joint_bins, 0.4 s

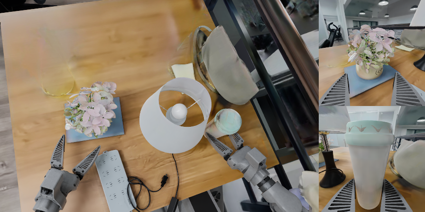R joints -119 -6 -9 -138 -2 -30 5, 506 -99 77, 92 25 -30, 27 -96 1, 76. L joints 96 66 3 -77 -57 -5 -41, 590 411 79, 80 -51 -33, -54 -84 0, 120. Camera 408 293 878, 29 -23 -93, -29 -95 14

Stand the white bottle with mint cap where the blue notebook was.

96 135 132 117 124 147 122 76 128 128 128 128 128 128 128 255
